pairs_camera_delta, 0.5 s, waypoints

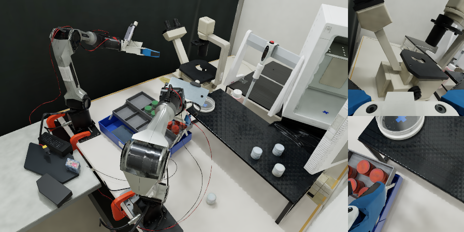R 29 15 1014, 12 20 97, 92 35 -18, 42. L -82 -323 1290, 96 5 28, 26 29 -92, 59. Camera 849, 7 -74 -67

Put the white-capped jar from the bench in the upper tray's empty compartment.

R: position x=+43 y=+63 z=-44 rotation rx=-2.0 ry=+8.6 rz=+9.1 grip=+3 | L: position x=+0 y=+0 z=+0 rotation rx=+0.1 ry=+0.2 rz=+0.1 grip=+1
